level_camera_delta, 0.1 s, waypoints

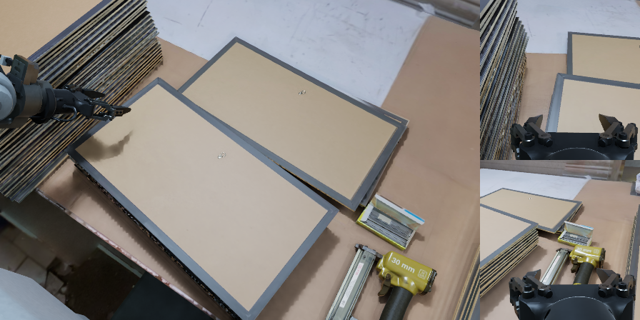R 263 624 -27, 12 57 81, 99 0 -15, 89. L -290 655 510, 46 70 54, 82 -11 -57, 89. Camera 823, 0 88 48, 100 0 0

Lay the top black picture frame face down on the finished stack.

R439511535492477505500 L500500500499500500500
